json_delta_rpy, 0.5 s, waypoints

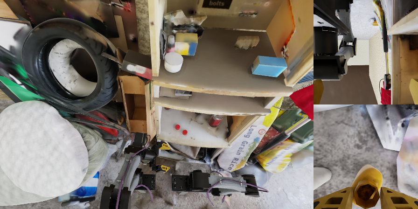R 66 -367 125, 44 -15 -89, -23 -97 5, 25. L 106 -17 606, -2 -92 -39, 100 -3 0, 91. Camera -120 21 1482, 54 3 -84, 3 -100 -1

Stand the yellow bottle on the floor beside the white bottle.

{"right": {"position": {"x": 7.8, "y": 21.5, "z": -7.9}, "rotation": {"roll": 4.2, "pitch": -2.9, "yaw": -0.1}, "grip": 0.00}, "left": {"position": {"x": -0.1, "y": 0.0, "z": 0.2}, "rotation": {"roll": 0.0, "pitch": -0.2, "yaw": 0.0}, "grip": 1.00}}
